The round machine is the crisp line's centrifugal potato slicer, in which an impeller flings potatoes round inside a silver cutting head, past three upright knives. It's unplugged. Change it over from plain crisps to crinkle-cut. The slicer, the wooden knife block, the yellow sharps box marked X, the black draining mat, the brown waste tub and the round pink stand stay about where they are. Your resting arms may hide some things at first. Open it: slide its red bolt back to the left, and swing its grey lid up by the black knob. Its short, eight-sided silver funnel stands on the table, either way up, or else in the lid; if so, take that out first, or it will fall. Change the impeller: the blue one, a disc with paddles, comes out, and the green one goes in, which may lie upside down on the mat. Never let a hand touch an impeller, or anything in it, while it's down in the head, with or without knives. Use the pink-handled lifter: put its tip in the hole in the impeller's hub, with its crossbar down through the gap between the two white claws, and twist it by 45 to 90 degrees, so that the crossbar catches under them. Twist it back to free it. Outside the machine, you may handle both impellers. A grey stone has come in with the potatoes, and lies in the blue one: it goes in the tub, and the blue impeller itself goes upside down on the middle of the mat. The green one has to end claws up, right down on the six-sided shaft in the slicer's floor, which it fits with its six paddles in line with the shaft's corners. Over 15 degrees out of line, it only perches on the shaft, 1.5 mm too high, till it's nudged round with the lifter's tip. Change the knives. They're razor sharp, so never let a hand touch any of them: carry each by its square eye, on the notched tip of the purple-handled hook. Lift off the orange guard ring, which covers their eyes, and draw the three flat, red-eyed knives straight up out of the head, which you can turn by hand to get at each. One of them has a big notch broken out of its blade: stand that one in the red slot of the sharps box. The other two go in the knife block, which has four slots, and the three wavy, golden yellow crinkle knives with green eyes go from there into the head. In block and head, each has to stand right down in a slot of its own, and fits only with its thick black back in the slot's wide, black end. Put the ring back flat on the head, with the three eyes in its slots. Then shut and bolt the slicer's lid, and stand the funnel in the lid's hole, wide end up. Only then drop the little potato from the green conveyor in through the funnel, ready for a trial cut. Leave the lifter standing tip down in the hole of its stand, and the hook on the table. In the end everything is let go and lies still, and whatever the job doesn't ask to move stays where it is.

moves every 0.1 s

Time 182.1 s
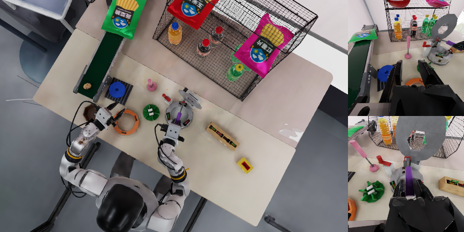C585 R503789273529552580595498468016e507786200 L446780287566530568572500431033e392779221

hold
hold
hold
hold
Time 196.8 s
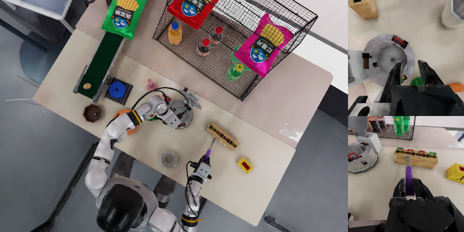C585 R534802234534552578592498461016e511780152 L497804270532589467425502434033e445756258

R458496512501465500490 L500486500
R457497511501465501490 L501494498
R458498510500465500490 L501495499
R465500511500470500490 L501495499
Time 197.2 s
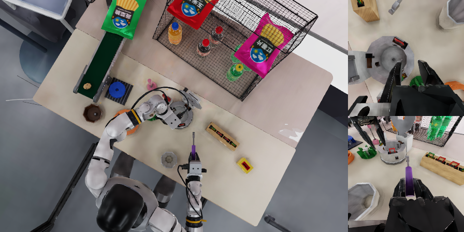C585 R519800238498551586600498503016e517775151 L497803270532589466425501434033e445755258

R471501513500476500490 L501495500e500492502
R483503511499486500490 L501496500e501492501
R491505508499494500490
R498505503 L499502499
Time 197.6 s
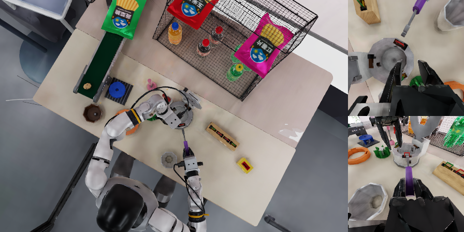C585 R512800242484550585598498520016e520775155 L498801269532588465425501434033e445753259

R501505501
R502503500
R502502500
R501502499
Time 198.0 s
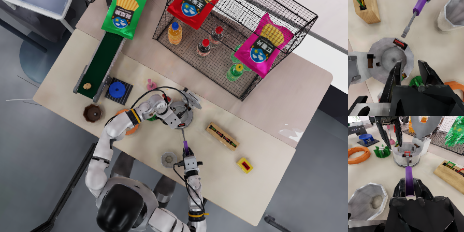C585 R512800243483551585598498520016e520775156 L497802269532588465425501434033e445753259

R501502499
hold
hold
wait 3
R499501503
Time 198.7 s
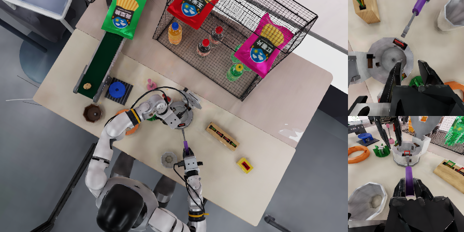C585 R513801242484551584598498520016e520775156 L497802269532588465425501434033e445753259

R497501506499501500490
R497501508
R497501507
R497500505
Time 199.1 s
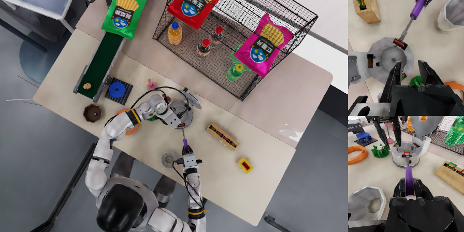C585 R512801245485552584598497519016e521777159 L497801269532588465425501434033e445753259

R497500506
R498500507
R498500506
R499500502
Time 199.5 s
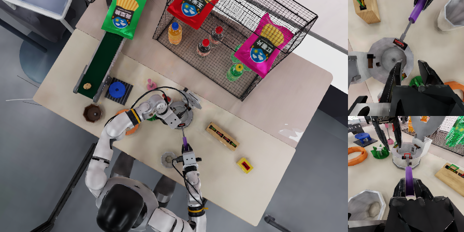C585 R512801247485552584598497519016e521778161 L497801269532588465425501434033e445753259

R499500501
hold
R499499501
hold
R499499504
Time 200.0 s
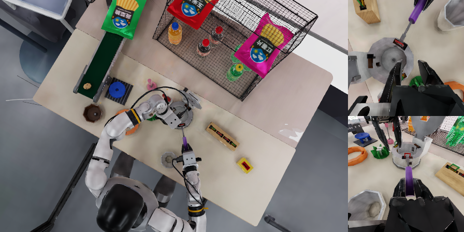C585 R511801247485552584598498519016e521778161 L497801269532588465425501434033e445753259

R498499508
R499500506
R499502502
R500497499
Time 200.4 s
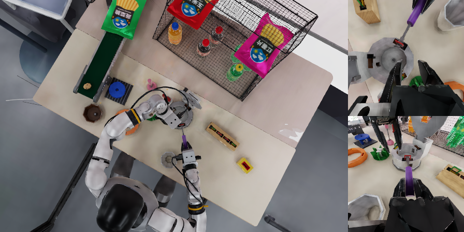C585 R511801249485552584598498519016e522778163 L497801269532588465425501434033e445753259

R500491500
R500482500
R501476500
R500472499
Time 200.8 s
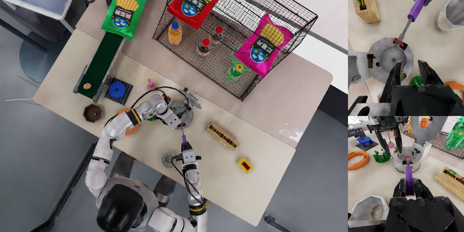C585 R511796249484552584598498519016e523777164 L497801269532588465425501434033e445753259

R500468499
R500478499
R500490498
R501498499
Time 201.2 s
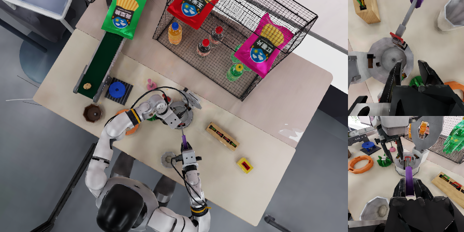C585 R510789248484552584598499520016e525776166 L497801269532588465425501434033e445753259

R502498500
R502498501
R502498501
R502499500
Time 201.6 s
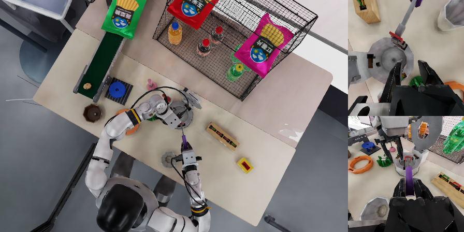C585 R510789248484552584598498519016e525776166 L497801269532588465425501434033e445753259

hold
hold
hold
hold
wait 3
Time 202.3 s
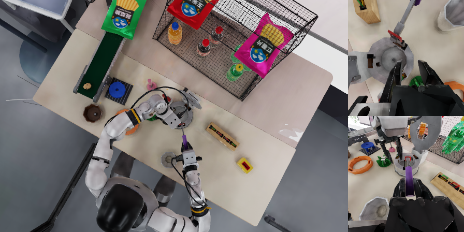C585 R511789248485552584598498519016e525776166 L497801269532588465425501434033e445753259

hold
R503500498500502500490
R506499496500504500490
R515497489500509500490
R522496484501512500490
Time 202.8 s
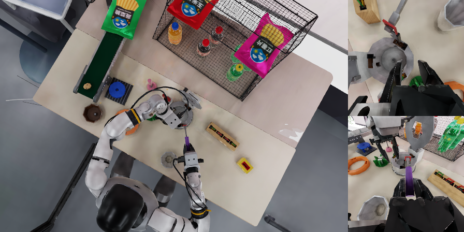C585 R514789246490552585599499512016e524776163 L497801269532588465425501434033e445753259

R533494476501518500490
R541490473502522499490
R545487471502524499490
R546488470502525499490
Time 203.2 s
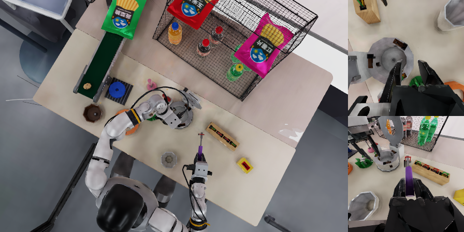C585 R529788236513552584599498486016e519774153 L497801269532588465425501434033e445753259

R547493469501525500490e486493478
R547498467501525500490e485494480
R548501467501525500490
R549503467502526499490
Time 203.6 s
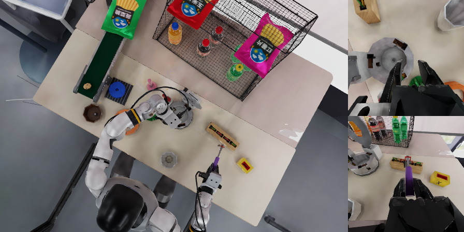C585 R544788225537552577590499457016e514773147 L497801269532588465425501434033e445753259

R549507466501526499490
R550509465500527499490
R543509468499523499490
R536508472499519499490
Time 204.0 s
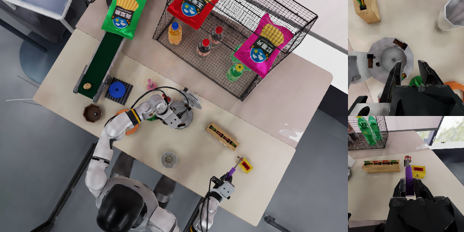C585 R560790214557552564574500433016e510775146 L497801269532588465425501434033e445753259

R525505481499513499490
R517503487499509499490
R509502493499505499490
R504501495
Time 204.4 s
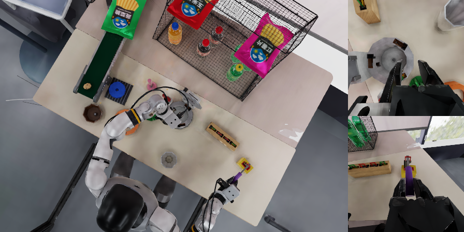C585 R565792210563552558568499426016e510776146 L497801269532588465425501434033e445753259

R502501497
R501500498
R501500498
R501500498
hold
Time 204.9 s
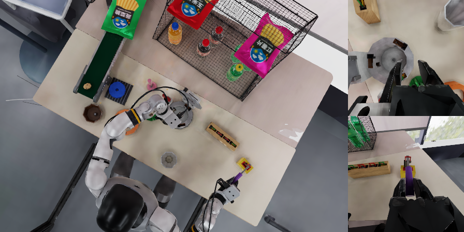C585 R565791210564551557567499426016e510776146 L497801269532588465425501434033e445753259

hold
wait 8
R499501500
R498501499
R498504499
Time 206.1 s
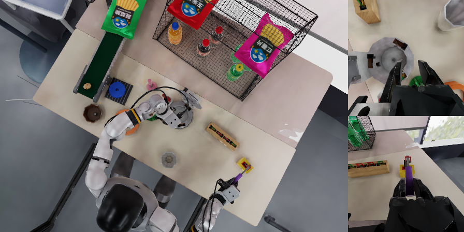C585 R566792209565552556567498425016e509776146 L497801269532588465425501434033e445753259

R499506500
R499507502
R499510502
R499508501
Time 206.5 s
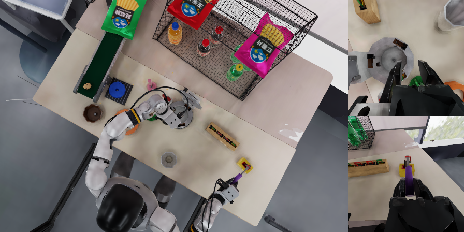C585 R566794209565551556566497425016e508776146 L497801269532588465425501434033e445753259

R499505501
R499502501
R499501501
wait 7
R500508500
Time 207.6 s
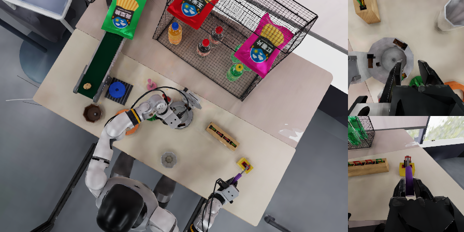C585 R565795209565552556567498425016e508777146 L497801269532588465425501434033e445753259

R500515500
R501519499
R501518500
R501515500
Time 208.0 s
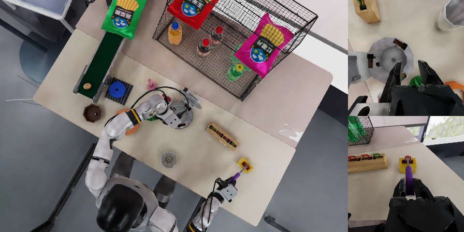C585 R565801209564552556566499425016e506778146 L497801269532588465425501434033e445753259

R500512500
R500506501
R500502501
hold
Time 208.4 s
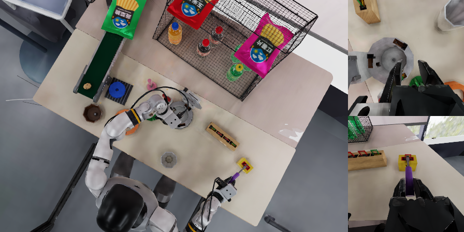C585 R565803209564552556566498425016e505779146 L497801269532588465425501434033e445753259

hold
R496500497
R492500493
R487498490
R486495489
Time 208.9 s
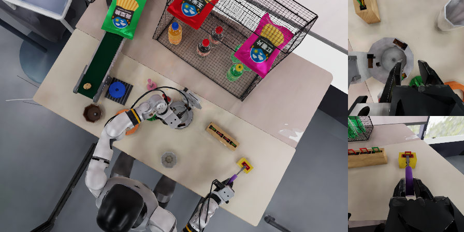C585 R562804206564552556566498425016e502778144 L497801269532588465425501434033e445753259

R491495493
R497496498
R501497500
R501498500
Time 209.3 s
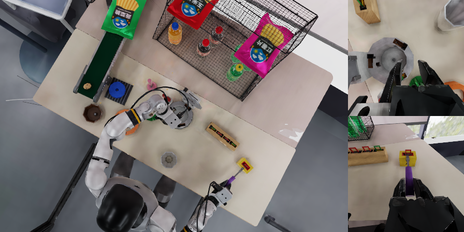C585 R561803205564552556567498426016e500777143 L497801269532588465425501434033e445753259

R501498500
R501498499
hold
hold
hold
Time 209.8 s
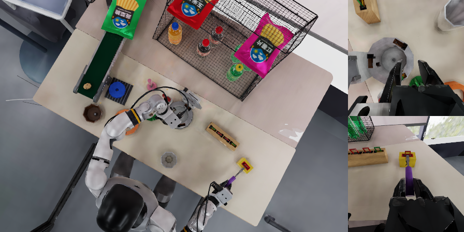C585 R561803205565551557567498425016e500777143 L497801269532588465425501434033e445753259

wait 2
R493497507500499501490
R487494513
R475488526500497501490
R465485536501495501490
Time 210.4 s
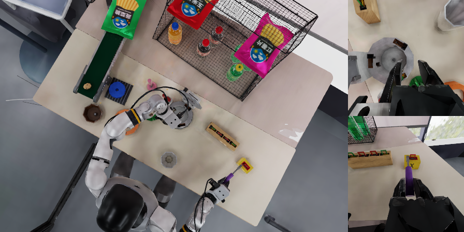C585 R556799211565550557568497426016e501779145 L497801269532588465425501434033e445753259

R458486542500493501490
R456490542499493502490
R455501542498493503490
R455509541498493503490
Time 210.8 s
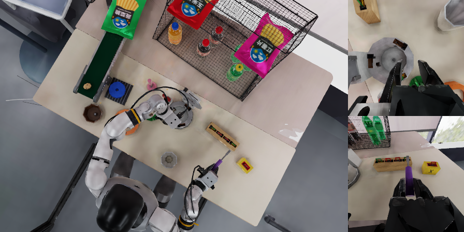C585 R543795226560550562572499431016e504785154 L497801269532588465425501434033e445753259

R455517541498493502490
R455521542498493500490
R463522538498494500490
R471519536499495500490
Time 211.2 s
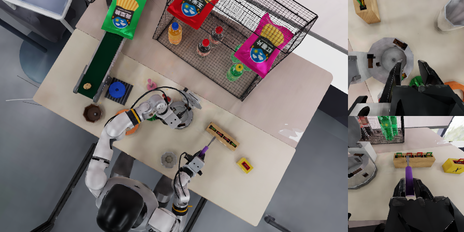C585 R530800239556551565576499435016e502791164 L497801269532588465425501434033e445753259

R484512525499496500490
R493507517e506501512
R497503508
R496502506
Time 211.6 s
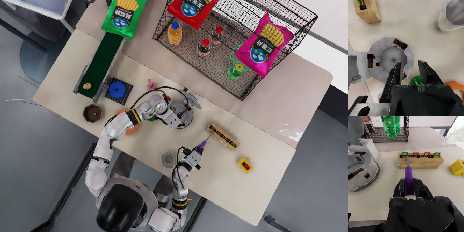C585 R530802243556551565577497436016e503791168 L497801269532588465425501434033e445753259

R493502504
R494501504
R494500504
R494500504
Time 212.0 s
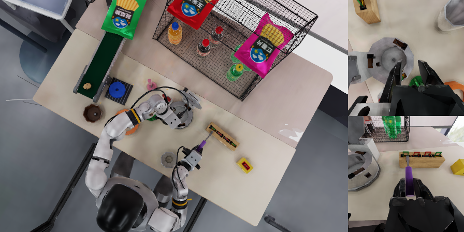C585 R529803244555551566577498437016e503791169 L497801269532588465425501434033e445753259

R496500503
R497500502
hold
hold
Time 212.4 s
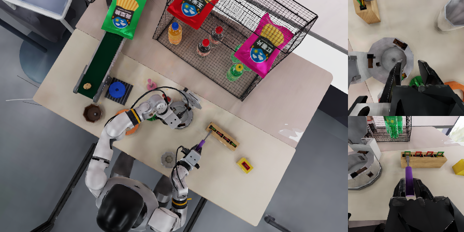C585 R528803244555551566578498438016e503791169 L497801269532588465425501434033e445753259

hold
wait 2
R502500503
R504500505
R504501504
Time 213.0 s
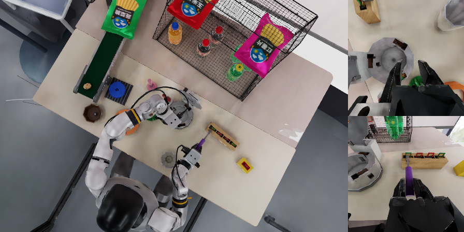C585 R529803246554551567578498438016e504791170 L497801269532588465425501434033e445753259

R506502503
R506501504
R506500504
R504500502
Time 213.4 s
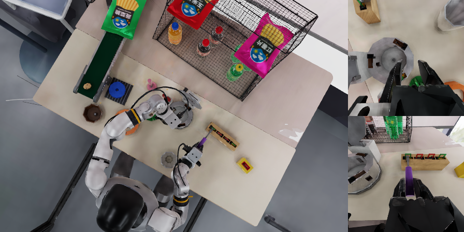C585 R530803247555551566578498437016e504792171 L497801269532588465425501434033e445753259

R503500500
hold
hold
R502500501
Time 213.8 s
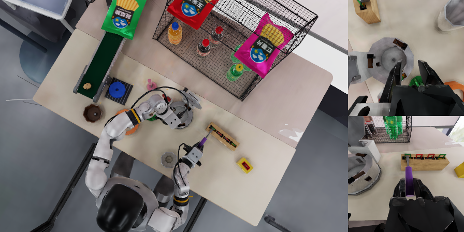C585 R530803247555551566578498437016e505792172 L497801269532588465425501434033e445753259

R502500503
R503500504
R503501505
R502501503
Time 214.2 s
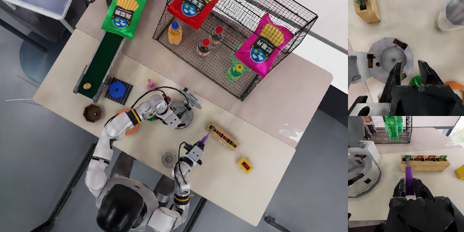C585 R531803249555551566578498437016e505792173 L497801269532588465425501434033e445753259

hold
R500496500
R500491500
R500483500
